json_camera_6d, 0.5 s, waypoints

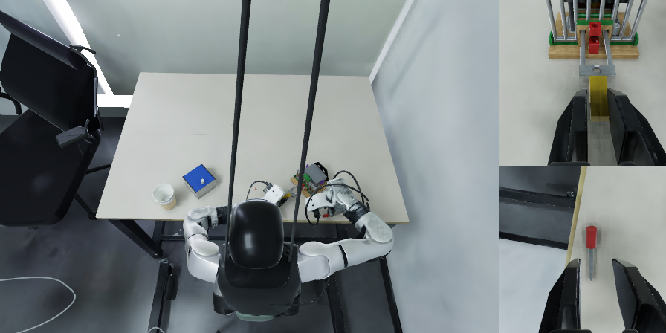R 285 154 1030, 8 51 86, -20 -84 51, 22. L 134 114 1078, 72 -25 65, 60 69 -40, 14. Camera 1019, 2 -51 -86
{"right": {"position": [0.285, 0.154, 1.030], "rotation": [-0.977, 0.209, -0.033, -0.195, -0.836, 0.513], "gripper": 0.022}, "left": {"position": [0.134, 0.114, 1.078], "rotation": [0.349, -0.678, -0.647, 0.601, 0.691, -0.400], "gripper": 0.014}}

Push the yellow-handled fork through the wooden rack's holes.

{"right": {"position": [0.285, 0.154, 1.030], "rotation": [-0.977, 0.209, -0.032, -0.195, -0.835, 0.515], "gripper": 0.023}, "left": {"position": [0.171, 0.087, 1.096], "rotation": [0.349, -0.682, -0.643, 0.603, 0.689, -0.403], "gripper": 0.010}}
